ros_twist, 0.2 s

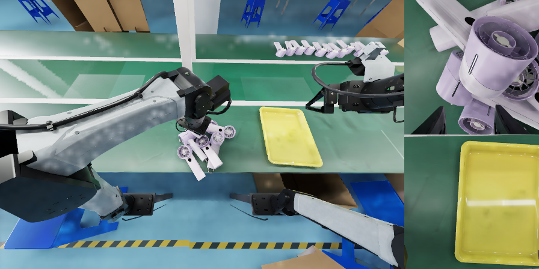R 274 -357 298, 46 -1 -89, 0 -100 1, 98. L 284 42 154, 29 9 -95, -38 -90 -20, 38. Camera 52 12 550, 44 -1 -90, 0 -100 2

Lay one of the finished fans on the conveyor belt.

right_twist: {linear: {x: 0.000, y: 0.000, z: 0.000}, angular: {x: 0.00, y: 0.00, z: 0.00}}
right_gripper: {position: 0.098}
left_twist: {linear: {x: 0.038, y: 0.001, z: 0.074}, angular: {x: -0.27, y: 0.13, z: 0.54}}
left_gripper: {position: 0.061}
